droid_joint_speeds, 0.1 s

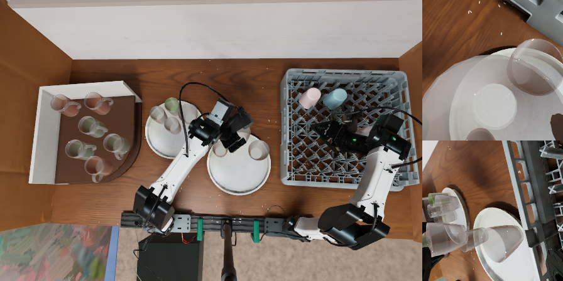R joints -29 101 89 -75 -49 -1, 347 -310 232, 42 63 -65, -28 -59 -76, 79. L joints -31 107 93 -53 23 22, 348 -32 192, 14 -51 -85, -86 -49 16, 85. Camera 146 7 1042, 20 7 -98, 3 -100 -6

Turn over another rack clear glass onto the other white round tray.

[-0.17, 0.24, 0.53, 0.15, 1.10, 0.21, 0.17, -0.05, 0.04, -0.02, 0.01, -0.14, 0.15, 0.24]
